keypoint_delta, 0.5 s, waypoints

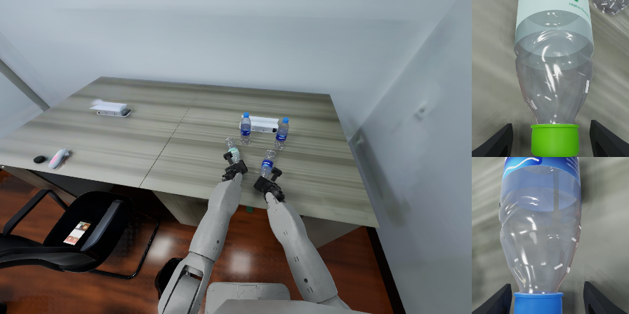R 137 741 438, -6 67 74, 85 42 -31, 55. L 4 739 539, 11 64 76, 88 -42 22, 59. Base. Camera 766, -1 77 64, 100 1 0

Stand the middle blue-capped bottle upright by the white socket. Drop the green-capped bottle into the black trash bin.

R499499501536518487464482514 L500500500463518491537483509
